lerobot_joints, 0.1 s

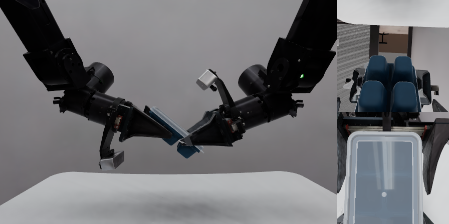R joints 19 115 58 7 -61 -47, 350 -34 140, 2 93 -36, 100 -3 -2, 68. L joints -20 117 64 4 62 -133, 350 5 155, -5 -94 -35, 100 -4 -3, 88. Camera -47 -2 204, 100 1 -4, 1 -100 -1
{"right_j1.pos": 18.5, "right_j2.pos": 115.1, "right_j3.pos": 58.2, "right_j4.pos": 7.0, "right_j5.pos": -61.1, "right_j6.pos": -46.7, "right_grip.pos": 77, "left_j1.pos": -20.2, "left_j2.pos": 116.9, "left_j3.pos": 64.2, "left_j4.pos": 3.8, "left_j5.pos": 62.2, "left_j6.pos": -133.3, "left_grip.pos": 100}

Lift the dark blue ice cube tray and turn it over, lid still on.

{"right_j1.pos": 18.5, "right_j2.pos": 115.1, "right_j3.pos": 58.2, "right_j4.pos": 7.0, "right_j5.pos": -61.1, "right_j6.pos": -46.7, "right_grip.pos": 59, "left_j1.pos": -20.3, "left_j2.pos": 117.2, "left_j3.pos": 63.9, "left_j4.pos": 5.8, "left_j5.pos": 61.1, "left_j6.pos": -134.5, "left_grip.pos": 100}
